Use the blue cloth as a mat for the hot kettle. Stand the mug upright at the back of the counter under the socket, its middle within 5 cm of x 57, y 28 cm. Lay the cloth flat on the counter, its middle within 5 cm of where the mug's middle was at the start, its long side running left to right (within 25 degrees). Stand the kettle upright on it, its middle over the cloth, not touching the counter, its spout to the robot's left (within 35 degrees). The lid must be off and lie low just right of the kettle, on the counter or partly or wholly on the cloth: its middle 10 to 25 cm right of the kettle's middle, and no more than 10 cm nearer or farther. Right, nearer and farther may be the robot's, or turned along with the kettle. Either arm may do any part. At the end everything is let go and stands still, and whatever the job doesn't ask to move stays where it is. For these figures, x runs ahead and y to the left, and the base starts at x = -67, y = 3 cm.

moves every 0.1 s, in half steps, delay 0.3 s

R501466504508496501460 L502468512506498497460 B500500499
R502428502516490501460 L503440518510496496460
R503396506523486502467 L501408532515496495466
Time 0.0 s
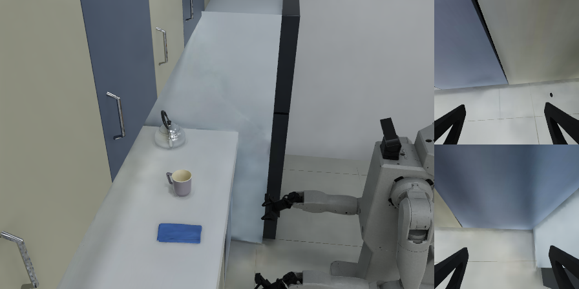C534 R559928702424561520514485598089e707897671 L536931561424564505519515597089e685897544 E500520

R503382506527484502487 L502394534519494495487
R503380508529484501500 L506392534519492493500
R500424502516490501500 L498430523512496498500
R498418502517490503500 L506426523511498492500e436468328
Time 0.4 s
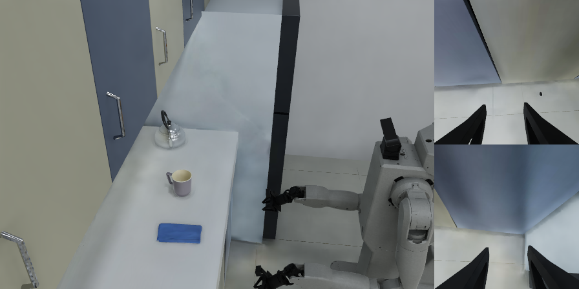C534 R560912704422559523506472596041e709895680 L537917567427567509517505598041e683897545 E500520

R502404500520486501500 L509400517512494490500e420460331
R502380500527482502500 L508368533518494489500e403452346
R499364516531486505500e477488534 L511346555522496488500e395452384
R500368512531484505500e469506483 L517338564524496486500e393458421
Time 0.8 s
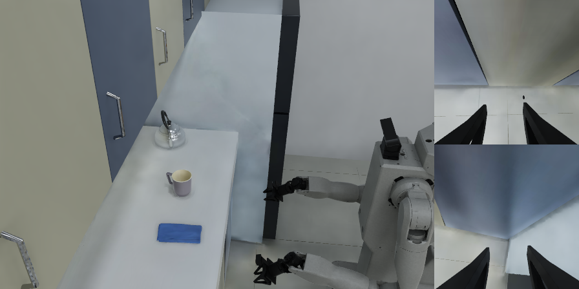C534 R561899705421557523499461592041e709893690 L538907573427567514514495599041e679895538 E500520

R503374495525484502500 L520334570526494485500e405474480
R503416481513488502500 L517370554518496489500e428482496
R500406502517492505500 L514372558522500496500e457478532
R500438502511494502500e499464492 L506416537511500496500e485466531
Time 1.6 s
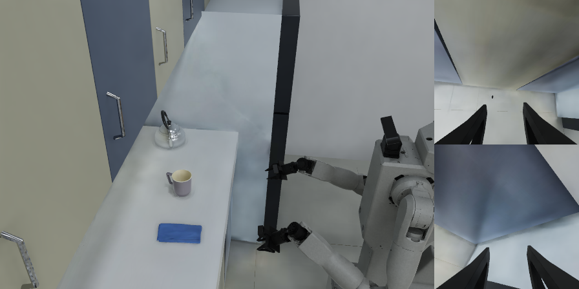C534 R562862711417548528486433573041e704885700 L541870589431567527510472595041e661886529 E500520

R507450493508494499500e512444465 L502450514495502495500
R504418501514492502500 L507430531496508501500
R503436495508494501500 L501444518493502495500
R504416499516490499500e507430505 L503428530492508503500
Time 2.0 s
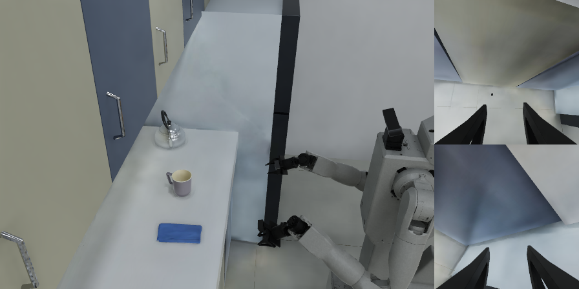C534 R562855710415546525482430569041e705878698 L542864592433569526511474596041e661878530 E500520

R504436497512492500500e510440476 L503446518492504499500
R503462491 L499466506493500493500
R505440493509494503500 L501446516494504499500
R505450495508494499500 L502454514491502495500
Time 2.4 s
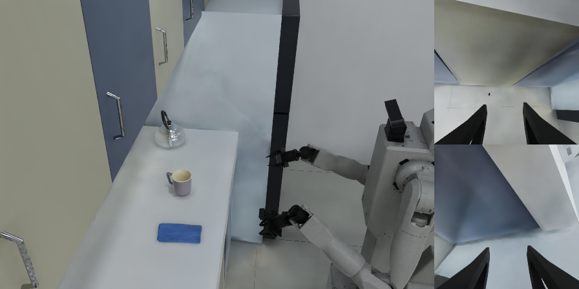C534 R562842712414544525478422559041e707866698 L544853600434569529517476596041e659867531 E500520

R503418504516490499500 L508430533494508503500
R502434502513494502500e512432498 L501442518491502497500
R503412506516490501500e509426515 L501430528492508503500
R502436498508494501500 L501448518494504499500
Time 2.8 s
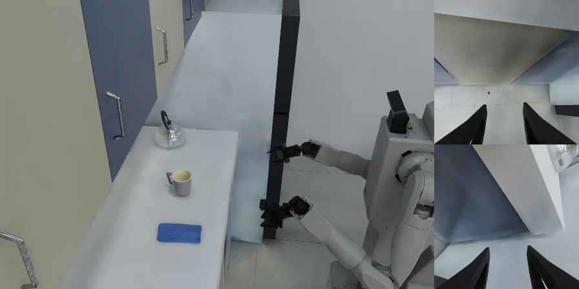C534 R563834712413542524476420554041e709856698 L545846604435571529519478596041e658857531 E500520

R501466494 L499466506493500493500
R502438502511492502500 L499448516494504499500
R506452497508492499500 L503454516489502496500
R504420510516490501500 L506432535492508503500
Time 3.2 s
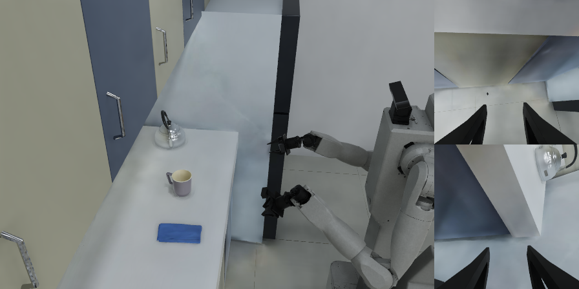C534 R562824714411539524475415546041e710847700 L546838610436571530524481595041e656847531 E500520

R501434506513494502500 L501446520494504501500
R502464498 L497464507493498495500
R503440504510494500500 L501450520494504499500
R504454497508492497500e515420518 L505458519491502495500
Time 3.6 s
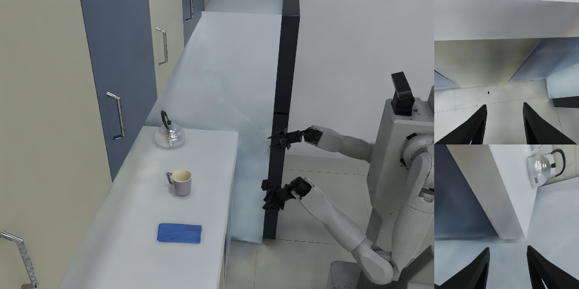C534 R563813716410537522472411537041e713834703 L548829615437572530528484595041e655836532 E500520

R500420512516490499500e510408545 L506432537494508503500
R499434508513494502500 L499444518491502497500
R498418513516490501500 L502432534494508503500
R501444504510492500500 L501450520494504499500
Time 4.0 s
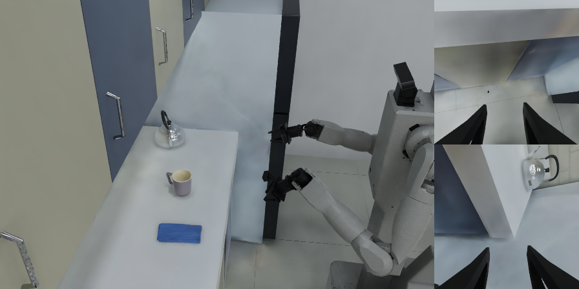C534 R563805718409536521471409529041e715822708 L549823620439573530530487594041e653826534 E500520

R502468500506496499500 L499468506491500495500
R502442512512494500500 L502448522492504499500
R502452502508494499500 L503454520491502497500
R498422513516490499500 L504432538494508503500
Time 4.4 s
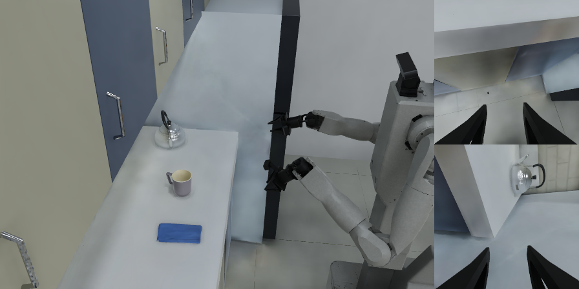C534 R562795721408533520471406520041e716809713 L550815626440574530534489593041e650815535 E500520

R497436509513492502500 L499446520491502497500
R500440512512494500500 L502430534494508503500
R503464506506498499500 L499448518494504499500
R503480493 L497466509491498495500
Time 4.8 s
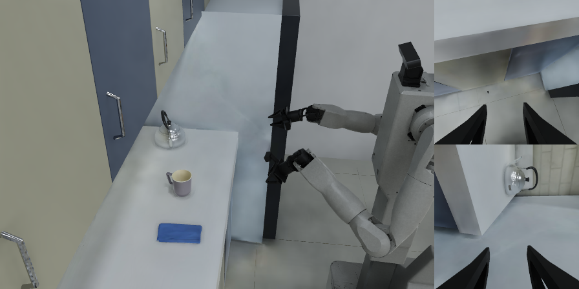C534 R562787723407532518470406512041e718799716 L552808632441575531538492592041e649806537 E500520

R502466498504494499500 L499450520492504499500
R501470496504494499500 L505456519489502498500
R501476494 L501456516491502497500
R501488494 L495464505493498497500
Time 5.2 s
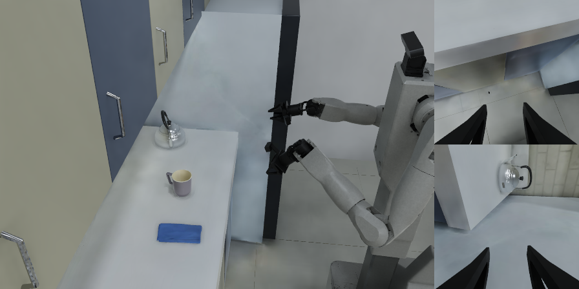C534 R562782726407532517469405507041e719786718 L553801636442576529541496591041e646794539 E500520

R502494487 L496472503494498499500
R502492487 L499476504
R502492487 L499484504496500499500
R501500492 L499486504
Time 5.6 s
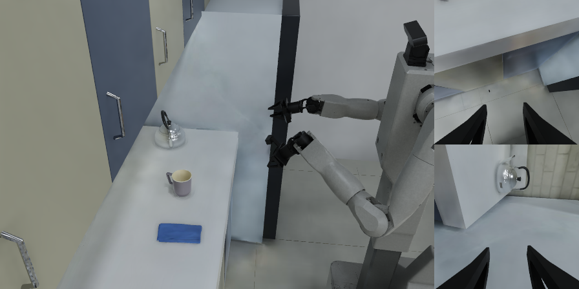C534 R562779727407531517469405505041e720778717 L554795641444577530543497590041e646786541 E500520

R501500492 L496482503
L496482501496500501500
L498490498
L495492495
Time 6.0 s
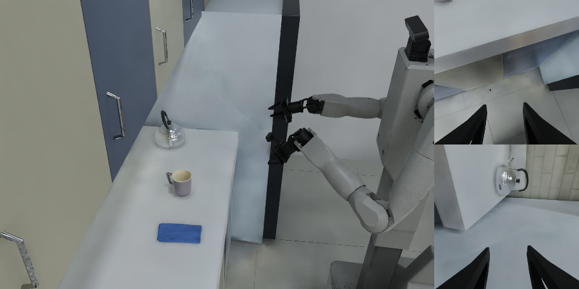C534 R562778725406531516470405505041e721774716 L555793642444578529544498590041e646782542 E500520

L495496493
L495500493
L495500493
L495500493
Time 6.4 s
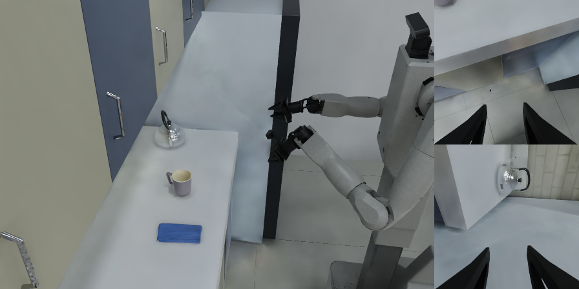C534 R562778726407532516469405505041e721772715 L555791643444578529544498590041e645780543 E500520

L495500495
L497496496
L498496498
L500496500
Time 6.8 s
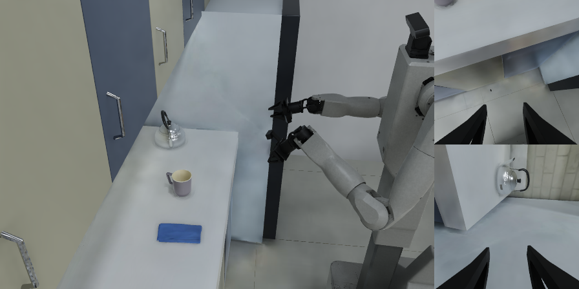C534 R562778725406531516469405505041e721772715 L555791643444578528544499590041e645779543 E500520

L500494500
L500496500
hold
hold
L500496500
L500496500
R500496500 L500496500
L500496500
hold
hold
R500496500
hold
R500496500
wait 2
B505502500
B509503500
R500496500 B514505500
R500496500 B517507500
R500494500 B518508500
R500496500 B519508500
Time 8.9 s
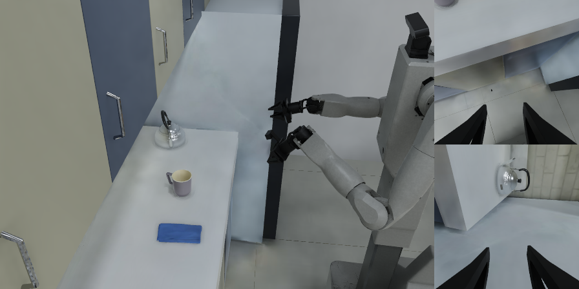C534 R561779725406531516469405505041e720772715 L554791643444578528544499590041e644779543 E500520

R500496500 L500496500 B519508500
R500496500 B519508500
R500496500 B519508500
R500496500 B519508500
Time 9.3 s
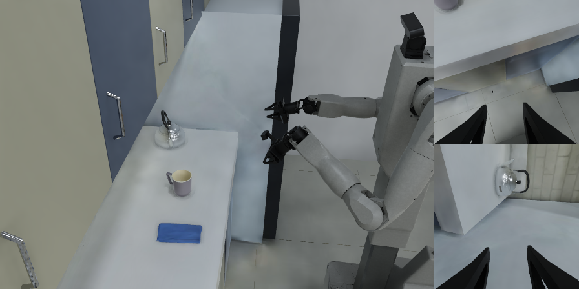C534 R557779725406531516469405505041e716772714 L549791642444578528544499590041e640779542 E500520

R500496500 B518508500
R500496500 B518508500
R500496500 B518508500
R500496500 B519508500
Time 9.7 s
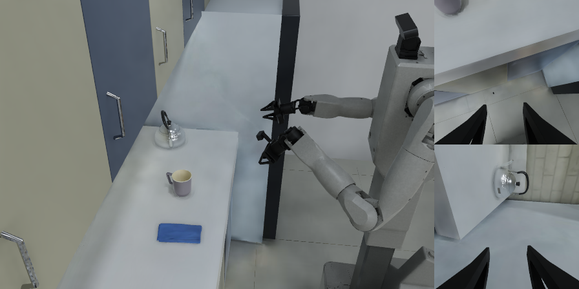C534 R551779724406531516469405505041e711772713 L544791641444578528544499590041e634779541 E500520

R500496500 B519508500
R500496500 B519508500
R500496500 L500496500 B519508500
R500496500 B519508500
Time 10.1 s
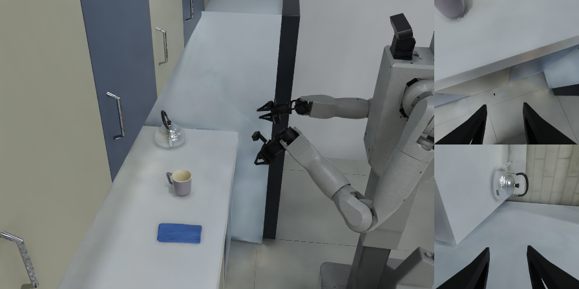C534 R546779723406531516469405505041e705772712 L538791640444578528544499590041e629779540 E500520

R500496500 B519508500
R500496500 B518508500
R500496500 B518508500
B518508500
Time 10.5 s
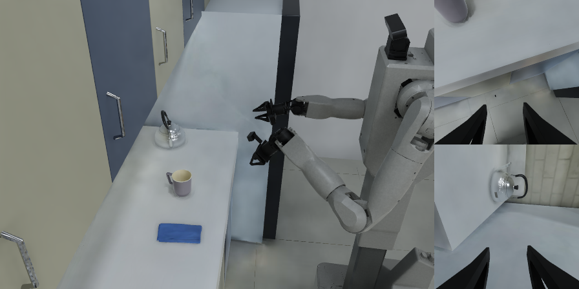C534 R541779722406531516469405505041e700772711 L533791639444578528544499590041e624779539 E500520

L500496500 B519508500
R500496500 B519508500
R500496500 B519508500
R500496500 L500496500 B519508500
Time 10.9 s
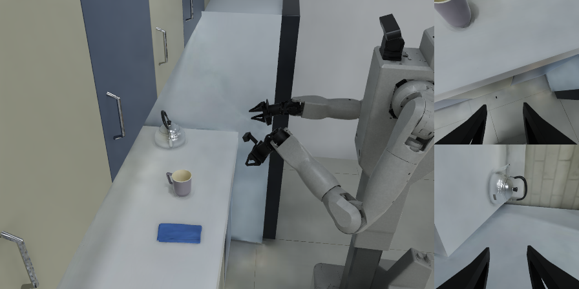C534 R536779721406531516469405505041e695772710 L528791638444578528544499590041e619779538 E500520

R500496502 B519508500
B518508500
B518508500
R500496500 B518508500
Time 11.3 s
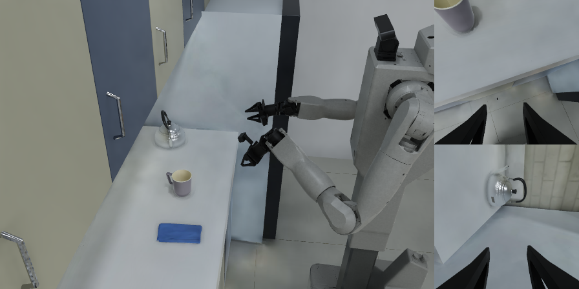C534 R532779720406531516469405505041e691772710 L524791637444578528544499590041e615779538 E500520

R500496500 B519508500
B519508500
R500496500 B519508500
B519508500
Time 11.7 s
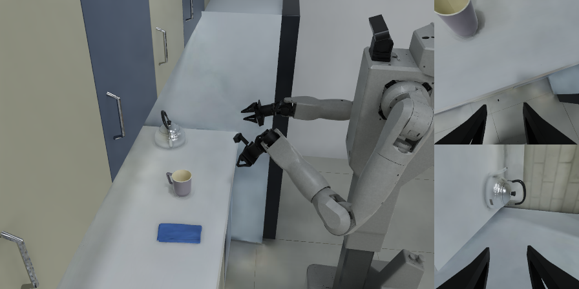C534 R526779719406531516469405505041e685772709 L518791636444578528544499590041e609779537 E500520

B519508500
B519508500
B519508500
R500496500 B518508500
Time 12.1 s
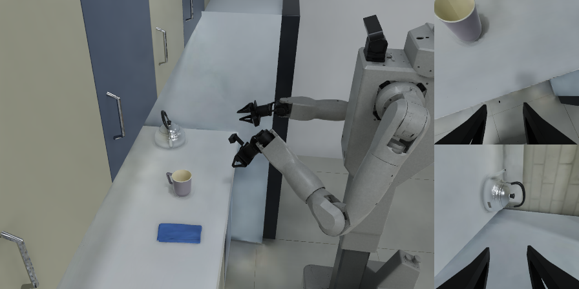C534 R521779718406531516469405505041e680772708 L513791635444578528544499590041e604779536 E500520

R500496500 B518508500
B518508500
B518508500
R500496500 B519508500
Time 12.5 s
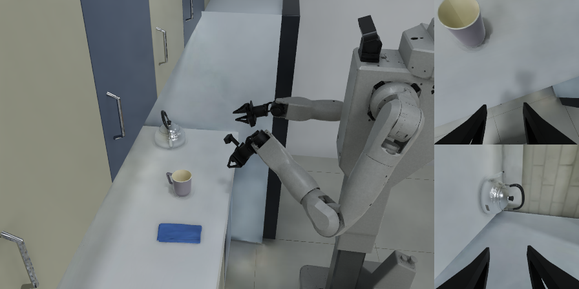C534 R517779717406531516469405505041e676772707 L509791635444578528544499590041e600779535 E500520

B519508500
B519508500
B519508500
B519508500
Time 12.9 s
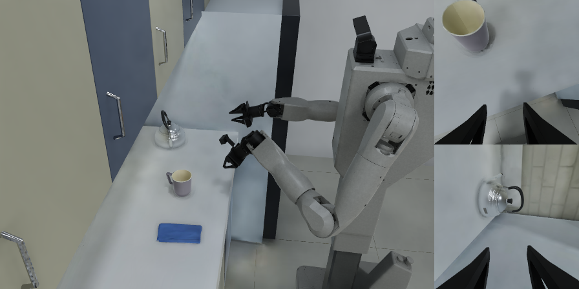C534 R511779716406531516469405505041e670772706 L503791634444578528544499590041e594779534 E500520

B519508500
L500496500 B518508500
B518508500
B518508500
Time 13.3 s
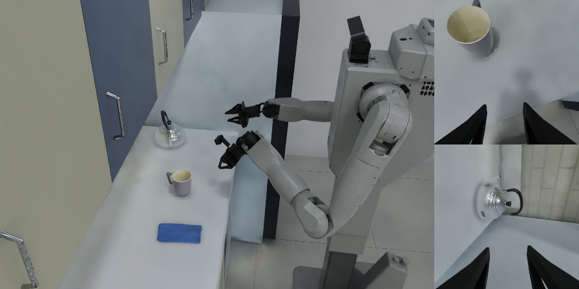C534 R506779716406531516469405505041e665772705 L498791633444578528544499590041e589779533 E500520

B519508500
R500496500 B519508500
L500496500 B519508500
B519508500
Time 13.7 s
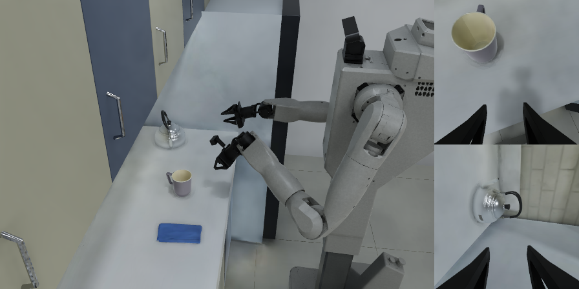C534 R501779715406531516469405505041e660772704 L494791632444578528544499590041e584779532 E500520

B519508500
B518508500
L500496500 B518508500
L500496500 B518508500
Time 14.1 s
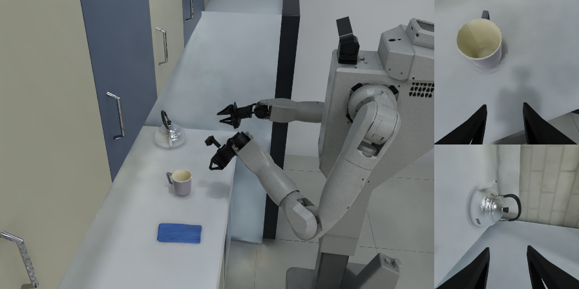C534 R497779714406531516469405505041e656772703 L489791631444578528544499590041e580779531 E500520

B519508500
L500496500 B519508500
B519508500
R500496500 B519508500
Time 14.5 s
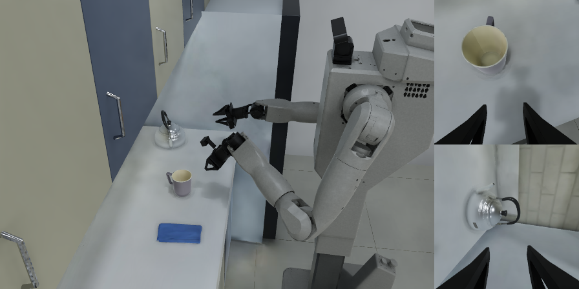C534 R491779713406531516469405505041e650772702 L484791630444578528544499590041e574779530 E500520

R500496500 B519508500
B518508500
R500496500 L498496500 B518508500
B518508500
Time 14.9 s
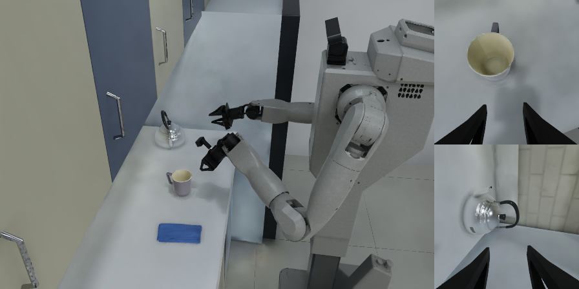C534 R487779712406531516469405505041e646772702 L479791629444578528544499590041e570779530 E500520

L500496500 B519508500
L500496500 B519508500
B519508500
R498496500 B519508500
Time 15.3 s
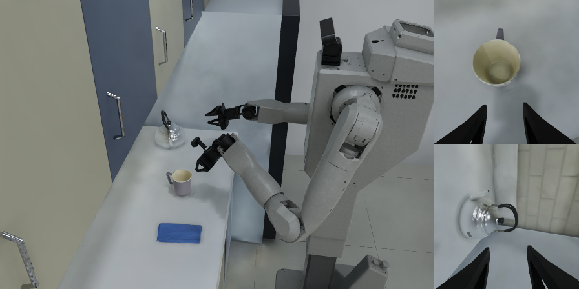C534 R481779711406531516469405505041e640772701 L474791628444578528544499590041e564779529 E500520

L500496500 B519508500
R500496500 L500496500 B519508500
R500496500 B519508500
R500494500 L500496500 B518508500
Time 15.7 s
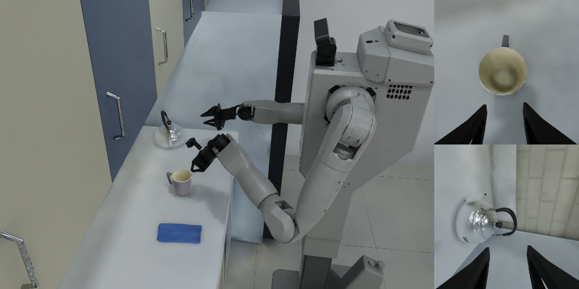C534 R477779710406531516469405505041e636772700 L469791628444578528544499590041e560779528 E500520

R500496500 L500496500 B518508500
R500496500 B518508500
B518508500
R500496500 L500496500 B519508500
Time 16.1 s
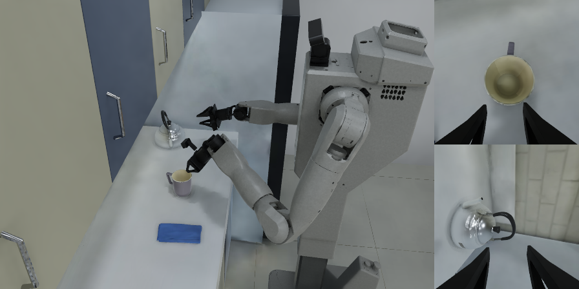C534 R471779709406531516469405505041e630772699 L463791627444578528544499590041e554779527 E500520

R500496500 B519508500
L500496500 B519508500
R500496500 L500496500 B519508500
B519508500
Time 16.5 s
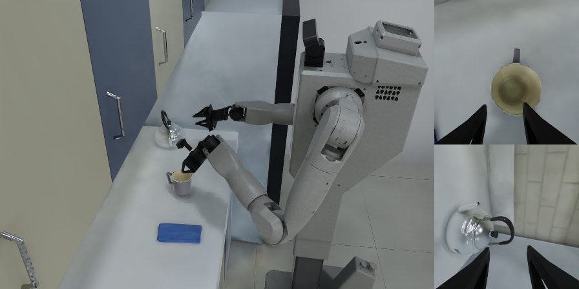C534 R466779708406531516469405505041e625772698 L459791626444578528544499590041e549779526 E500520

B514506500
B509504500
B505503500
hold
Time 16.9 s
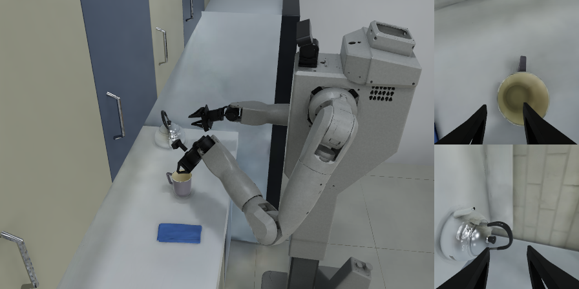C534 R461779708406531516469405505041e621772697 L454791625444578528544499590041e545779525 E500520

R498496500
hold
R500496500
L492516501499510492500
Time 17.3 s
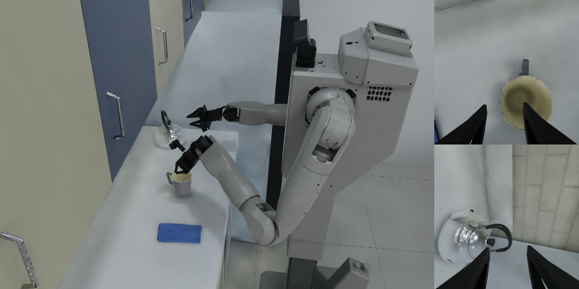C534 R460779707406531516469405505041e619772697 L452791625444578528544499590041e541778523 E500520

R500496500 L487534504497520484500
R500496500 L471542495495526481500e389422430
R500496500 L454540481491524483500e381410433
L456548489494518489500e405424457
R500496500 L457562499497510492500e430440480
R500496500 L465546496
